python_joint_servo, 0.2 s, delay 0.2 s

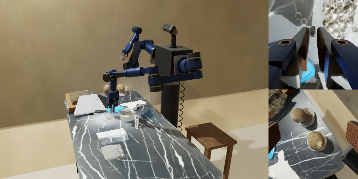R joints -86 72 149 -99 147 46, 233 -503 325, 55 1 -83, -51 -78 -35, 74. L joints 1 81 -49 74 -66 30, 476 29 51, 1 -18 -98, 99 16 -2, 9. Camera 894 1678 847, -32 -88 -34, -94 34 0
right.servo_j([-1.498, 1.259, 2.594, -1.723, 2.564, 0.797])
right.gripper.move(0.074)
left.servo_j([0.026, 1.421, -0.856, 1.295, -1.149, 0.517])
left.gripper.move(0.009)

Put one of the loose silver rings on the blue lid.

left.servo_j([-0.034, 1.836, -0.420, 1.256, -1.199, 0.513])
left.gripper.move(0.007)
